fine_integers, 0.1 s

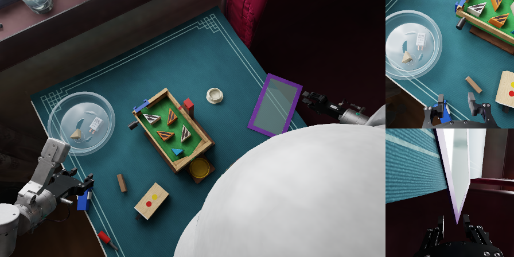R 215 -485 12, 88 27 -39, 37 11 92, 32. L 334 281 196, 32 -38 -87, -77 -64 0, 40. Camera 124 56 916, 22 -14 -97, -52 -86 0
21465,-48468,1160,13049,17515,11705,3152,33443,28062,19575,25693,-12095,6899,4011

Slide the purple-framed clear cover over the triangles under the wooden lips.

21134,-47874,536,13079,17225,11761,3026,33438,28074,19566,25694,-12095,6894,4050
